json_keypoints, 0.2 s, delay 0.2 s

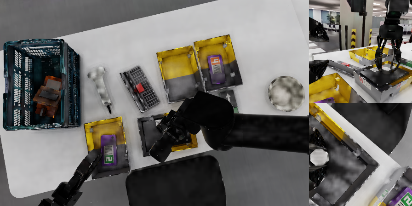R 357 -13 64, -15 19 -97, 77 64 1, 30. L 349 227 171, 65 -71 -27, -24 15 -96, 34. Camera 384 24 853, 11 -2 -99, -25 -97 -1
{"right": {"points": [374.7, -35.6, 180.5, 337.8, -29.1, 63.8, 376.3, 2.7, 64.1]}, "left": {"points": [270.5, 312.2, 204.0, 342.2, 231.6, 145.0, 355.1, 223.2, 197.1]}}

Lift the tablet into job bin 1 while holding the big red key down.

{"right": {"points": [373.7, -36.8, 166.8, 348.1, -21.1, 50.1, 363.9, -8.1, 50.2]}, "left": {"points": [270.5, 312.3, 204.0, 342.2, 231.4, 145.3, 355.0, 223.2, 197.0]}}
